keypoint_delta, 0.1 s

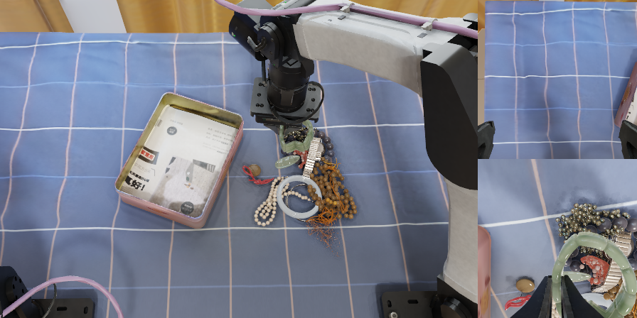R 72 656 388, 2 100 -2, 99 -2 -13, 6. L -363 414 358, -1 88 48, 100 0 1, 90. Camera 718, 0 89 45, 100 0 0

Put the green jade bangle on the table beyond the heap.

R500495501504499500491499501 L500500500
